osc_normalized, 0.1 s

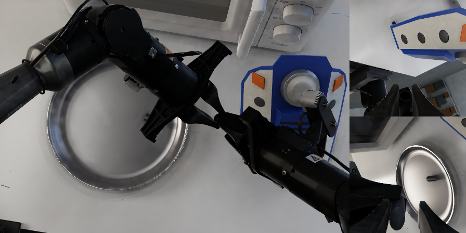R 238 -88 185, 43 70 -58, -34 -47 -82, 29. L 255 -59 179, -19 -67 -72, 81 -52 27, 12. Camera 83 -32 893, 22 4 -98, 18 -98 0

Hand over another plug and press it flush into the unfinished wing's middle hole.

[0.000, 0.000, 0.000, 0.000, 0.000, 0.000, 0.40, 0.000, 0.000, 0.000, 0.000, 0.000, 0.000, 0.85]
